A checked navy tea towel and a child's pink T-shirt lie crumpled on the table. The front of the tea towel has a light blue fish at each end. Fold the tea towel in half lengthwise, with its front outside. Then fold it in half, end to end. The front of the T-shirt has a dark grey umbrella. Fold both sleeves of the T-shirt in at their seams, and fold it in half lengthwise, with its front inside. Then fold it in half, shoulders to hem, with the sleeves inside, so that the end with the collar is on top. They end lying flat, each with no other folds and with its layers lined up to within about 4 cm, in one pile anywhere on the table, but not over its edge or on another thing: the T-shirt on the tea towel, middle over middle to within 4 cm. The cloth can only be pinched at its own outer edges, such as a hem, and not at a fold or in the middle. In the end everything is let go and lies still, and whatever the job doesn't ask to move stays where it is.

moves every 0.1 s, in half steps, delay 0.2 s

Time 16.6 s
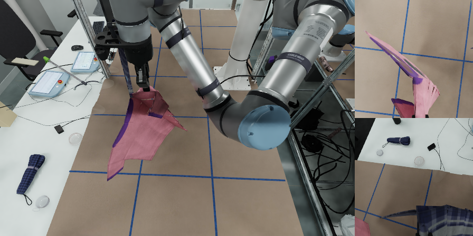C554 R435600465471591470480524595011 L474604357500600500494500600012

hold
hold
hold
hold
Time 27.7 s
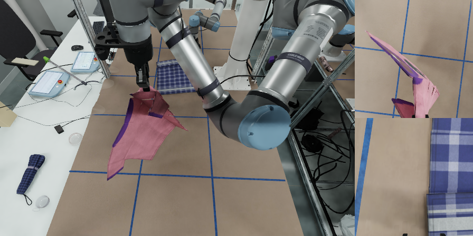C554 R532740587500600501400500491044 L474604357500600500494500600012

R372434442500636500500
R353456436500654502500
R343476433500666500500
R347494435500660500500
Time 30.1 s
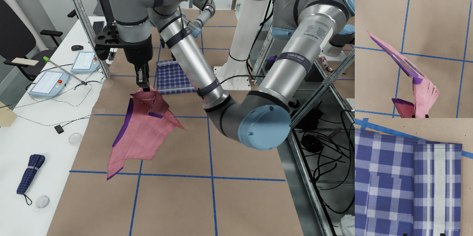C554 R493735570501600500476500597044 L474604357500600500494500600012

R503548494
R504528496
R504516496
R504508496
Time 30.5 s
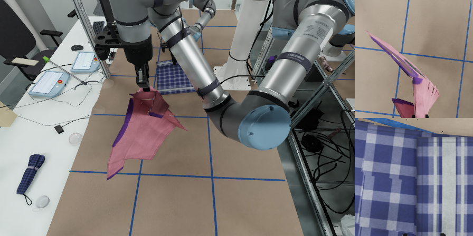C554 R493743569501600500476500597044 L474604357500600500494500600012

R504506498
R504504498
R504502498
hold
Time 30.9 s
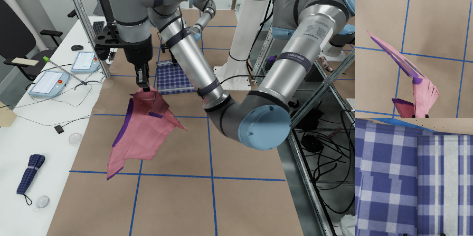C554 R493744569501600500476500597044 L474604357500600500494500600012

hold
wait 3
R498500500500500502460
R498500500500500502460
R498500500500500502460
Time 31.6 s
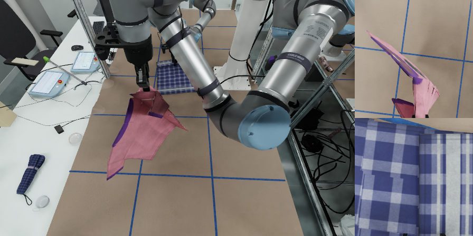C554 R494745568501600500476500597044 L474604357500600500494500600012

hold
R500500500500500500472
R500500500500500500487
R500496502500500500488
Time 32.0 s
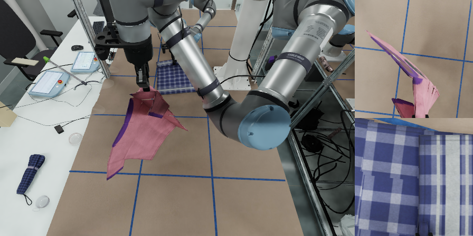C554 R494745568500600500476499597012 L474604357500600500494500600012

R500492502500498500488
R500476504498498498488
R499462508496500498490
R497442514490500497490
R492428523483500496490
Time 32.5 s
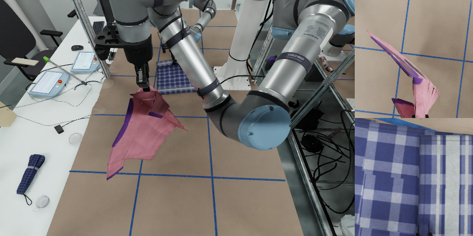C554 R494744568500600500476500597011 L474604357500600500494500600012

R491420531479500494490
R490414537477500494490
R486416546475500494490
R485420554475500494490
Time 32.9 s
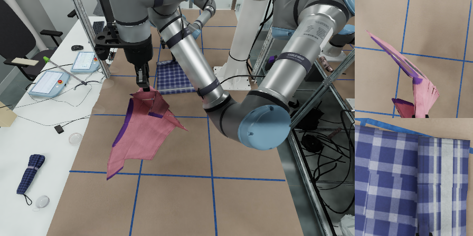C554 R494736571501600494476506597011 L474604357500600500494500600012

R482428562475500494490
R481436570475500494490
R479450576475500494490
R478462583475500494490
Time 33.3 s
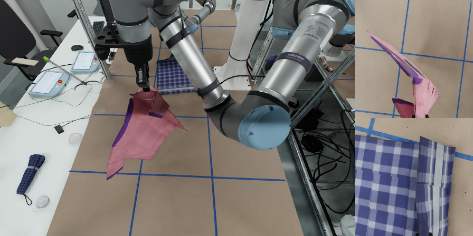C554 R492727577504599484476516596011 L474604357500600500494500600012

R476480585475500494490
R476494587475500494490
R476516587475500492490
R478528587473500493490
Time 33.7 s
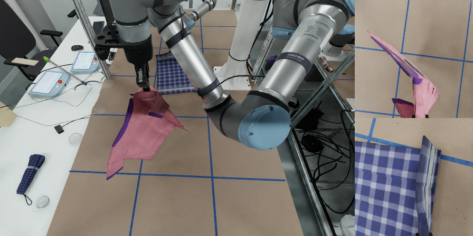C554 R490722586506596474476527593011 L474604357500600500494500600012

R480544580473500493490
R481556574471500493490
R482560566473500493490
R486562558475500494490
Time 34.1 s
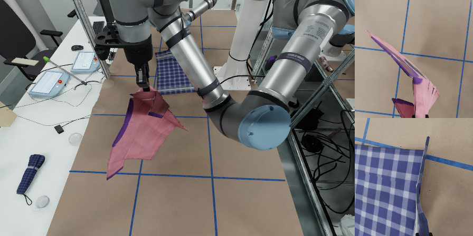C554 R487725595509593464477537590011 L474604357500600500494500600012

R488552545481500494490
R491542535485500495490
R494526523492500497490
R495514513
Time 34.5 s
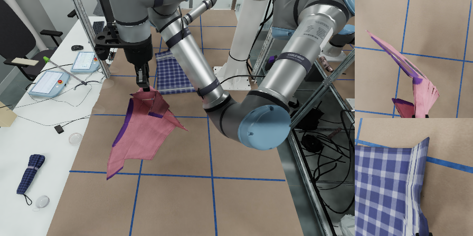C554 R486732602511588454478547586011 L474604357500600500494500600012

R495506509
R494502505
R496500502
R496500502
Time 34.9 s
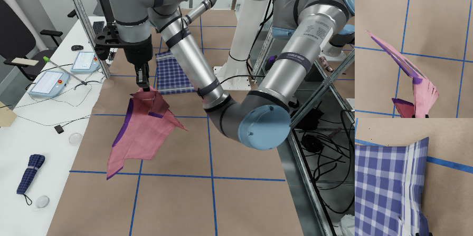C554 R485735604512587452479550584011 L474604357500600500494500600012

hold
hold
hold
hold
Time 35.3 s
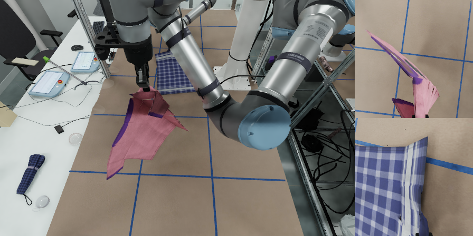C554 R485735604512587452479550584011 L474604357500600500494500600012

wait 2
R500500498500500500532
R500500498500500500532
R500500498500500500532
R500500498500500500532
R500500498500500500520
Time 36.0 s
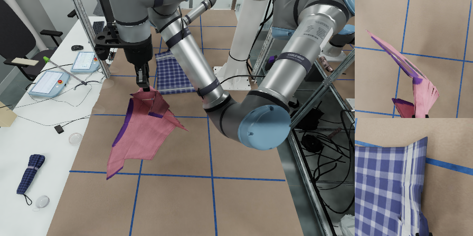C554 R485735604512587452479550584017 L474604357500600500494500600012

R502500500500500500505
hold
hold
hold
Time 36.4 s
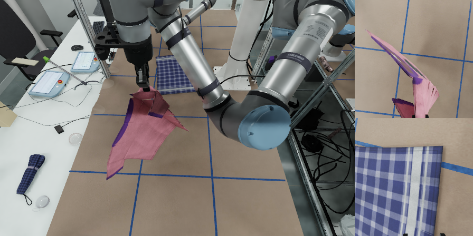C554 R485735604512587452479550584043 L474604357500600500494500600012

hold
hold
hold
hold
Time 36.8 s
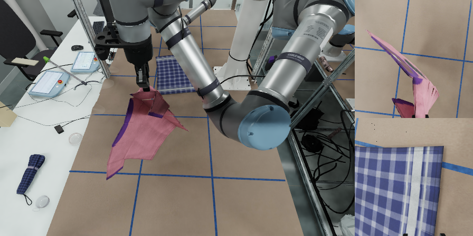C554 R485735604512587452479550584043 L474604357500600500494500600012

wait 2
R498490502
R496480504
R489458495503492506500
R481438486505482512500
R460430444512456525500
R446428403518432536500
R427446350527404548500
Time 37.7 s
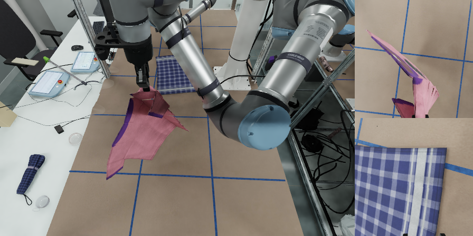C554 R484731604512587453475548584043 L474604357500600500494500600012

R415464311532382555500
R411496286538366555500
R409518272541358552500
R412548278543358544500
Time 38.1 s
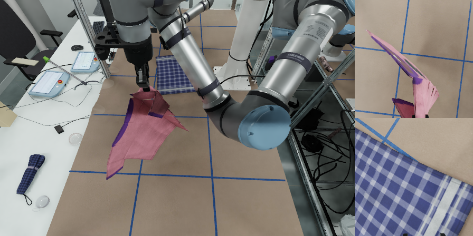C554 R476725588510593466440533573043 L474604357500600500494500600012

R414568283542362536500
R427586314537382527500
R441598345532402519500
R459596391523432512500
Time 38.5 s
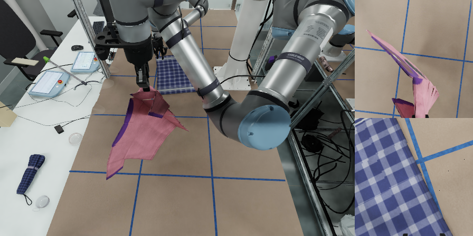C554 R465730562504599487405508529043 L474604357500600500494500600012

R475590430517456506500
R486568459508474503500
R494548477504486502500
R497530488502492502500
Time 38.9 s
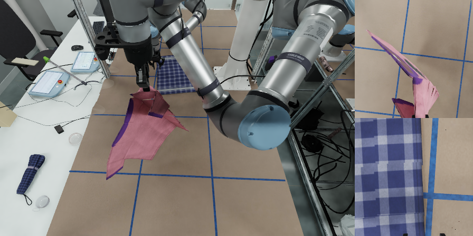C554 R459742547501600499400501497043 L474604357500600500494500600012

R497516492
R497508494
R498502496
hold
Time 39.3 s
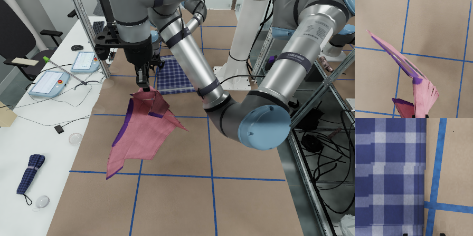C554 R459746545500600500400500493043 L474604357500600500494500600012

hold
hold
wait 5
R502500500500500500460
R502500500500500500460
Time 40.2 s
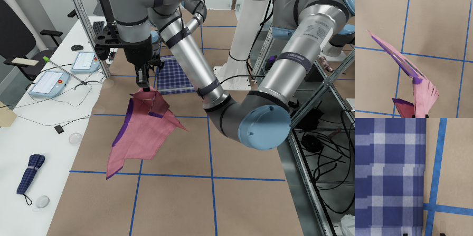C554 R458746545500600500400500492043 L474604357500600500494500600012

R502500500500500500460
R502500502
R504500502500502500472
R504502502500502500488
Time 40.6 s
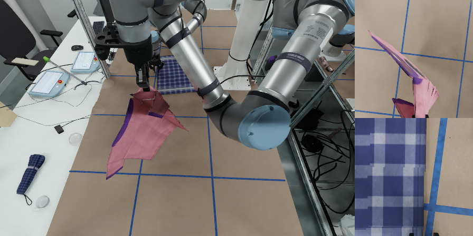C554 R458746545500600500400500492020 L474604357500600500494500600012

R506488503500502502488
R508474503501500506488
R517434504498500516490
R527398505497500526490
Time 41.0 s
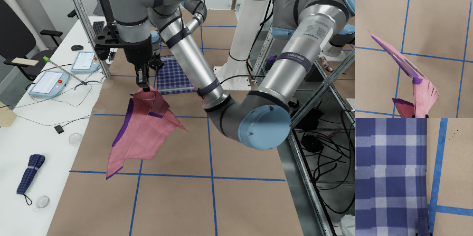C554 R459746545499600500400499493012 L474604357500600500494500600012

R547360507496500539490
R567332509495500547490
R598326512495500553490
R622326514496500557490
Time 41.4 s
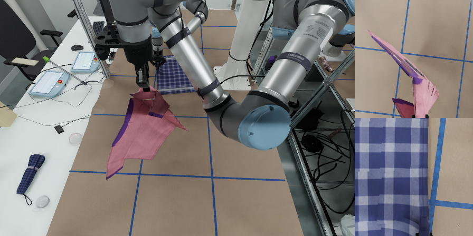C554 R462735545489599499401489493012 L474604357500600500494500600012

R650352517496500557490
R673376519495500555490
R689424522495500547490
R699466523496498541490
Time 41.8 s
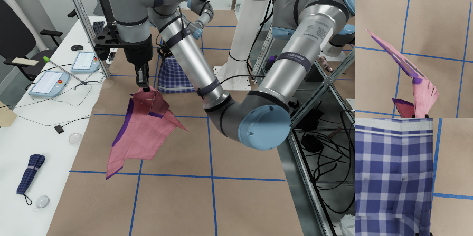C554 R476716546467594497406467493012 L474604357500600500494500600012

R697520523497498530490
R693564521498498524490
R675604519498498516490
R660632514499498512490
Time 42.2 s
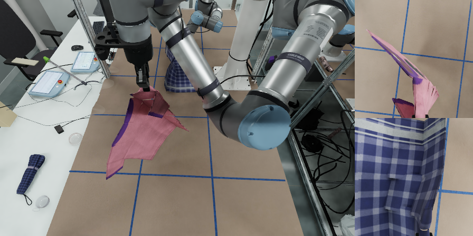C554 R499710548451587496413451493012 L474604357500600500494500600012

R630640513499498508490
R605642510
R573620509
R549594507
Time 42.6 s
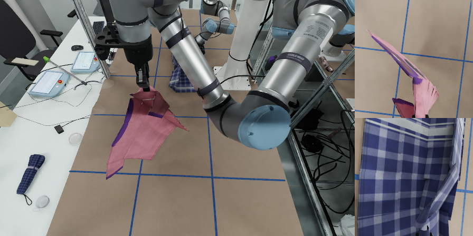C554 R518724549446584495416446492012 L474604357500600500494500600012

R527562505
R515538505
R506522503
R502512504
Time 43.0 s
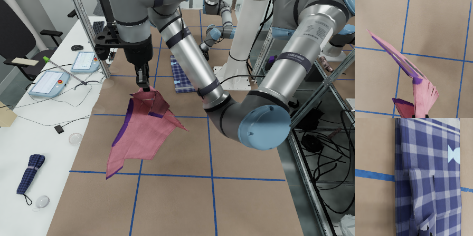C554 R525736550445584494417445492011 L474604357500600500494500600012

R502510504
R502508504
R500508504
R500506504
